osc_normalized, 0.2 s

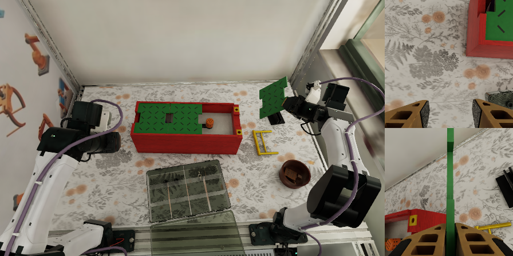R 412 -369 228, 76 33 -56, -9 -80 -60, 6. L 268 269 238, 48 0 -87, 0 -100 0, 40. Camera -102 16 879, 54 -3 -84, -5 -100 1

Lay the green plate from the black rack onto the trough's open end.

[-0.069, 0.083, 0.033, 0.230, -0.011, -0.016, 1.00, 0.000, 0.000, 0.000, 0.000, 0.000, 0.000, 0.14]
